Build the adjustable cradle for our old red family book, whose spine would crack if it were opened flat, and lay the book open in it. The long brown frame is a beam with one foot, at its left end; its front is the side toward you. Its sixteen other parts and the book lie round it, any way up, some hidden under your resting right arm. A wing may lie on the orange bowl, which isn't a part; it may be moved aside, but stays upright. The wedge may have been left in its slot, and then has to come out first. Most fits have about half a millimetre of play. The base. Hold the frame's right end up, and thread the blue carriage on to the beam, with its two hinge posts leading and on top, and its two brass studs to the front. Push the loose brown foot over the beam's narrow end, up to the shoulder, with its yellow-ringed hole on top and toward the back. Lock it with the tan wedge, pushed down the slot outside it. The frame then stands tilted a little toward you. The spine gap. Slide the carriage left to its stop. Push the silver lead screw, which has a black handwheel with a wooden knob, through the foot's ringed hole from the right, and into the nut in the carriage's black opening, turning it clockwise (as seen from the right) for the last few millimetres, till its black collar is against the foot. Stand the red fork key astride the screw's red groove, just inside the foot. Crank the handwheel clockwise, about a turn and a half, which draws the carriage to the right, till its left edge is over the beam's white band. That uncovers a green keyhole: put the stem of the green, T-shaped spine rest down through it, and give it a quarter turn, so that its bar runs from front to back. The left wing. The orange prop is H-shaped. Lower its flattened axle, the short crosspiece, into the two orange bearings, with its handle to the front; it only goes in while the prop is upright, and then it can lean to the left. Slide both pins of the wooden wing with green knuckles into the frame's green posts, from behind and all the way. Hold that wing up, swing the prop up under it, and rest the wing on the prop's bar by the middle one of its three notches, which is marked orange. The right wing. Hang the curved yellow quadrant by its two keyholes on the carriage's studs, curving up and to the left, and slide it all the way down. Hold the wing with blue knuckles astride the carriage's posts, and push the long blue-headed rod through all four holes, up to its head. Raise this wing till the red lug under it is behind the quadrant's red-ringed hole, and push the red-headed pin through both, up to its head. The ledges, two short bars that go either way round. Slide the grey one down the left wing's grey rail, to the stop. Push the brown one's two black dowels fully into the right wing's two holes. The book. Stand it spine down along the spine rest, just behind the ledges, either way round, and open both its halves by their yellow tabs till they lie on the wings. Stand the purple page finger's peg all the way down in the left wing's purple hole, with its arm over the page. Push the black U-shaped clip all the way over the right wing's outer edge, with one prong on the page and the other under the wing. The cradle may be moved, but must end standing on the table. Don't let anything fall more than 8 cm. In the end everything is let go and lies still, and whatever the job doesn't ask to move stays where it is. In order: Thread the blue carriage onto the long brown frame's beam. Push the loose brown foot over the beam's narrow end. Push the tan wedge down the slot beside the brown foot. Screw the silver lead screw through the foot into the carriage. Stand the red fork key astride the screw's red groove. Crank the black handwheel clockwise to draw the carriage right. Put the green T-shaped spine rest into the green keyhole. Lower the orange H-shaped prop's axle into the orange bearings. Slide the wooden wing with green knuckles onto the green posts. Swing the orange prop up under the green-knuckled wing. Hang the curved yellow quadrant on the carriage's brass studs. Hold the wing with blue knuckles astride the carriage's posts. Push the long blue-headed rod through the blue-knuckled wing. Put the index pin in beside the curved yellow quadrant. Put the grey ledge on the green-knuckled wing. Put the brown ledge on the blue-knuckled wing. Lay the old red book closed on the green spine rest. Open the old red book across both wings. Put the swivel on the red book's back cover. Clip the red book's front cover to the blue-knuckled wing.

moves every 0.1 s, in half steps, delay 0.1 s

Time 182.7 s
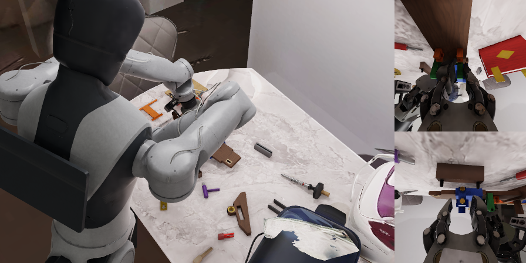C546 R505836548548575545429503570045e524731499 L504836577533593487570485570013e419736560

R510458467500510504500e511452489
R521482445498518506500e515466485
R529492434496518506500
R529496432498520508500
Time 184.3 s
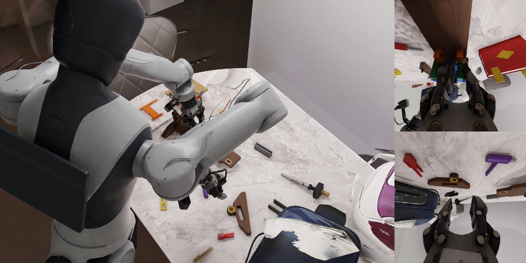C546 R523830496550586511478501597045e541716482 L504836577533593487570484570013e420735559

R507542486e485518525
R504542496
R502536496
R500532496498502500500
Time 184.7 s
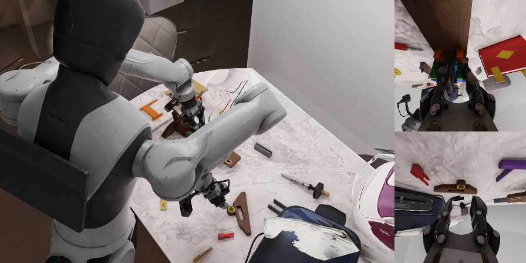C546 R524837493550586509482500598045e540719483 L504836577533593487570484570013e420735559

R500520498
R502516502e487502515
R502514504e487498515
R508514502
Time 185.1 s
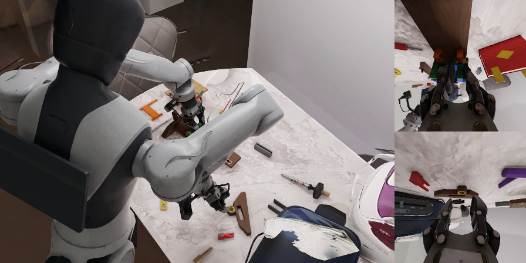C546 R525841493550587508483501599045e539722485 L504836577533593487570484570013e420735559

R506514502
R506514500
R506514502
R504510502
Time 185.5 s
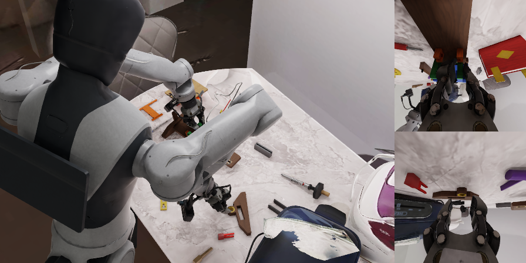C546 R526843493550586508483501598045e539723486 L504836577533593487570484570013e420735559

R500504500
hold
hold
R502514502
R504522502
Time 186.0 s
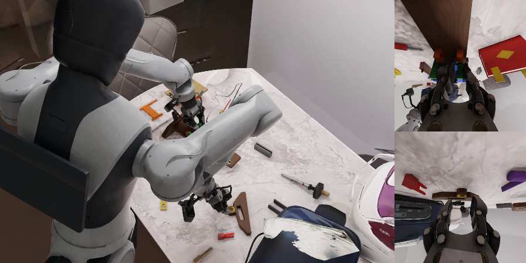C546 R527844493550586508483501598045e539724486 L504836577533593487570484570013e420735559

R506520502
R506516500
R506516502
R506514502
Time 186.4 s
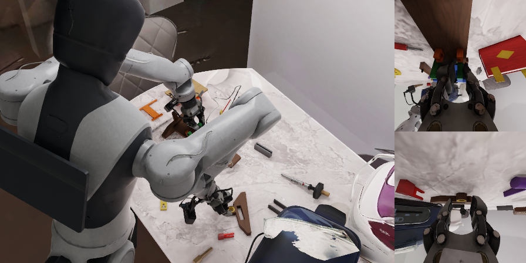C546 R528848493550586508483501598045e538727487 L504836577533593487570484570013e420735559

R506512502
R506512502
R506512502
R504508500
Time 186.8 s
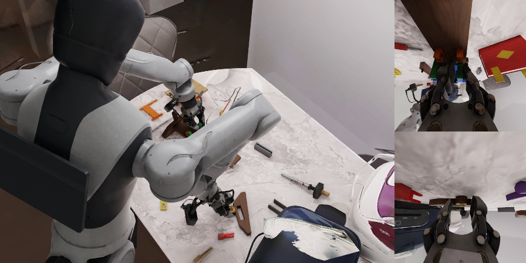C546 R529850493550586508483501598045e538728487 L504836577533593487570484570013e420735559

R502504500
hold
hold
R500502500500500502460
R500502500500500502460
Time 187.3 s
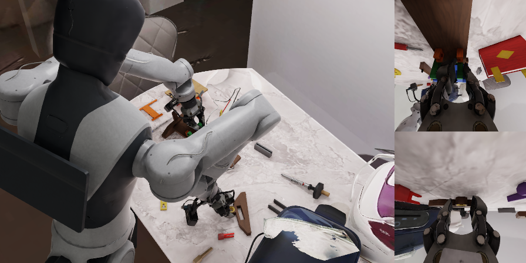C546 R529850494550586508483501598038e538728487 L504836577533593487570484570013e420735559

R502502496498500500468
R502502496498500500471
R502502496498500500471
R502502496498500500471
R502502496
R502502496
R502502496
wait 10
R502478498500502502490
R502454498
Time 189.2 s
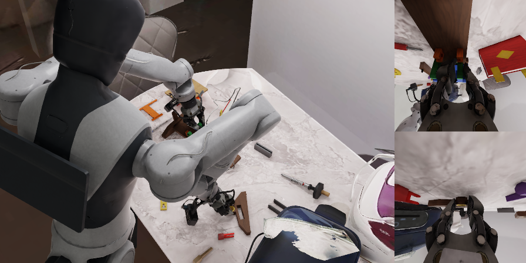C546 R529850494549587508482501598029e539727486 L504836577533593487570484570013e420735559

R506438508507506516490
R513438515513512527490
R523444521518518531490
R521452525518518531490
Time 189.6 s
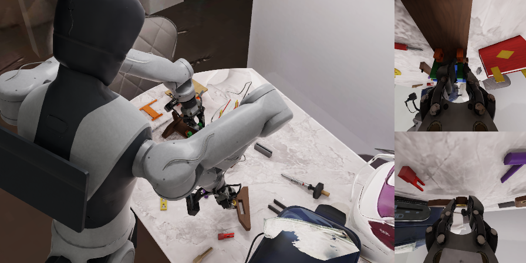C546 R529840494536593509488495599029e544714475 L504836577533593487570484570013e420735559

R521460527516516531490
R520466531516516531490e525474395
R524470537518518529490e521490403
R522476539518518531490
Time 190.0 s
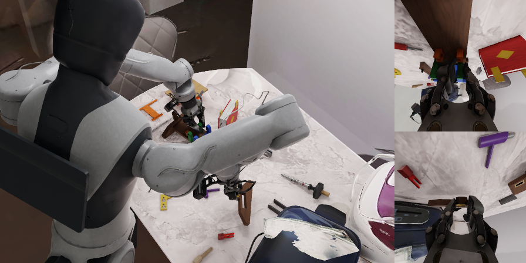C546 R531834499514598515501484599029e550706456 L504836577533593487570484570013e420735559

R522480539516518531490
R524482541516518529490
R524486541518516531490
R522488539516516531490
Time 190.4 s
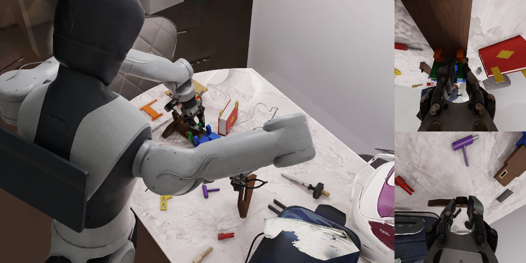C546 R533830506493596525517476596029e552707443 L504836577533593487570484570013e420735559

R524490539514516529490
R520490541516516531490
R518492539516516531490
R518496539514516531490
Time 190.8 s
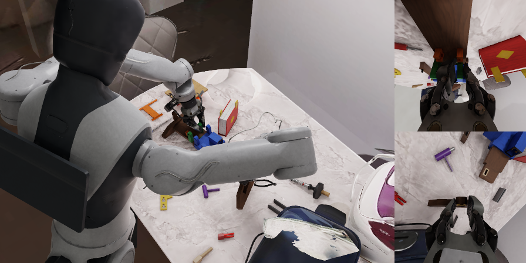C546 R536828514474589537533472590029e554712438 L504836577533593487570484570013e420735559

R518500541514516531490
R518502541514516531490
R516508541514514531490
R516514543512514531490
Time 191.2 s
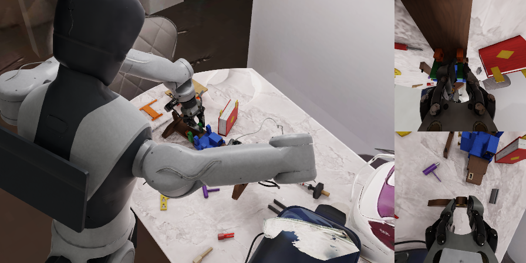C546 R538827523458576550550473583029e555719441 L504836577533593487570484570013e420735559

R516522547512514531490
R515526549512512529490e498564546
R507522528505506516490
R501520524505506512490
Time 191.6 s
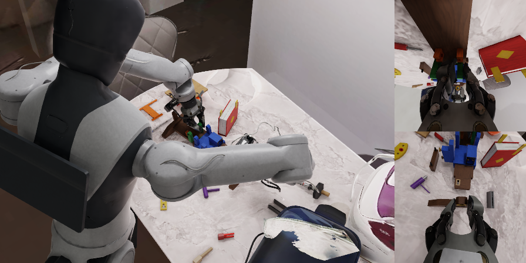C546 R541830532448561560562479575029e555729449 L504836577533593487570484570013e420735559

R500514532507506516490
R502518532507506514490
R499518524505504510490
R499512514502502506490
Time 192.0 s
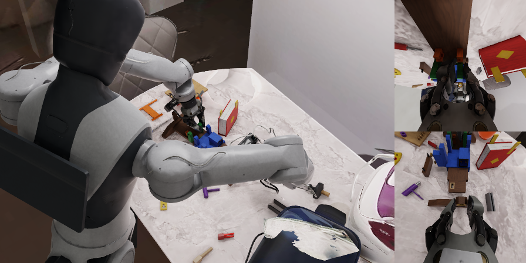C546 R542833538445553565568482572029e554735454 L504836577533593487570484570013e420735559

R495504512
R491500515
R489498515
R489500513
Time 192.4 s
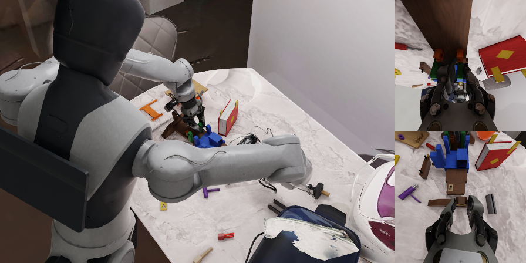C546 R541834540445552566568483571029e554737456 L504836577533593487570484570013e420735559

R487500515
R487500515
R490498509
R496498504
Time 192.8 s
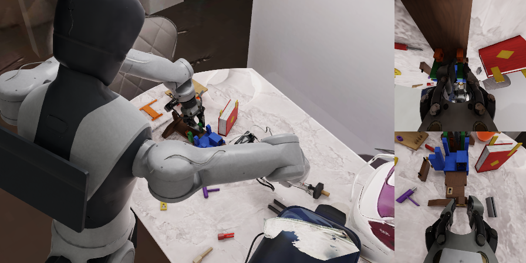C546 R539834542445552565568483571029e553738457 L504836577533593487570484570013e420735559

R498498504
hold
hold
hold
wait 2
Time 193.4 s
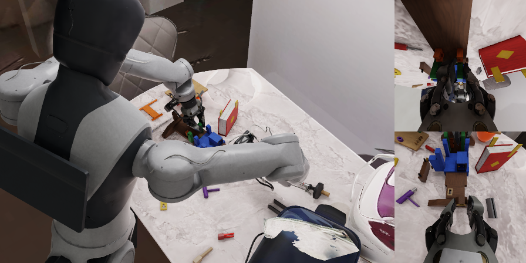C546 R539834543445552566568483571029e553738457 L504836577533593487570484570013e420735559

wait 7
R498500502502500500490
R496500502
R494500502
R492500502
R492502502
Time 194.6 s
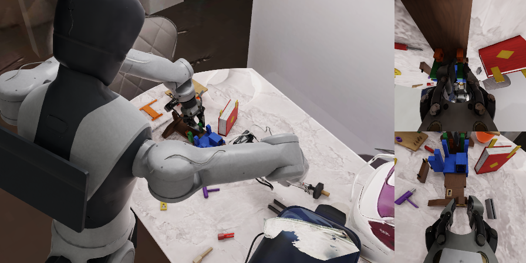C546 R538834543445551566568482571029e553738458 L504836577533593487570484570013e420735559

R492502504
R494502504
R494500506
R494500506
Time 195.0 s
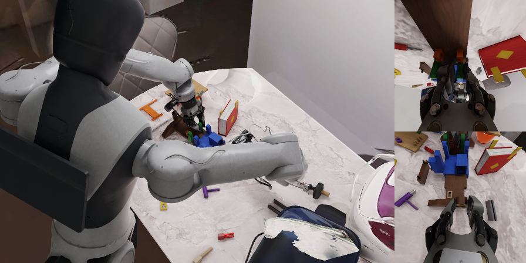C546 R537834544445551566568482571029e553738458 L504836577533593487570484570013e420735559

R492500506
R492498504
R492498504
R492496502
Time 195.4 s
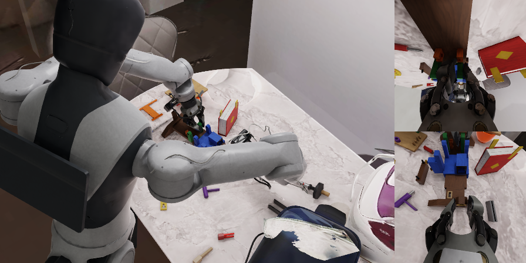C546 R537834545445552566568482571029e553738459 L504836578533594488570484570013e420735559

R494496502
R494496502
R494496502
R494496502
R494496502
R494496502
R494496502
R496496502
R496496502
R498496502
R498498502
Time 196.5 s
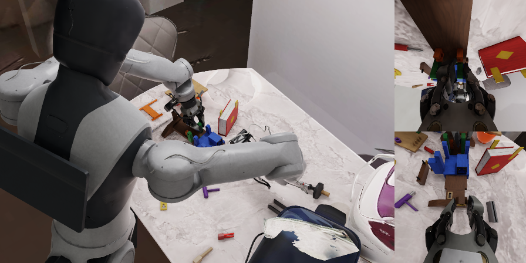C546 R536834545445551566568482571029e553738459 L504836578533593487570484570013e420735559

hold
R504502500 L496500504
R504502500 L496500506
R506502500 L496500506
R498500502504502506490 L496500504
R494498506509504512490 L498500504
